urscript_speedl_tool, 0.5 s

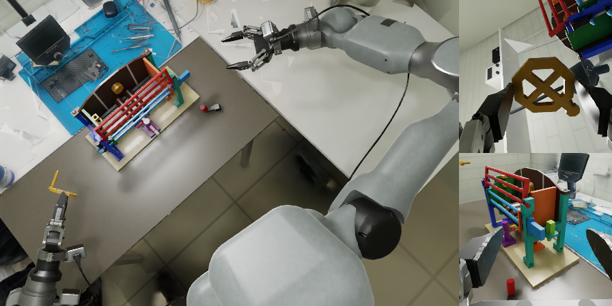R -9 861 509, -97 17 -16, -16 0 99, 80. L -386 838 127, 17 -15 97, -37 91 21, 57. Camera 1074, 0 96 26, 100 0 0

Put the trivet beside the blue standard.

speedl(in_tool([0.000, 0.000, 0.000, 0.00, 0.00, 0.00]), a=5) # right
rq_move(52) # right
speedl(in_tool([0.012, -0.078, 0.060, -0.10, 0.84, 1.00]), a=5) # left
rq_move(212) # left
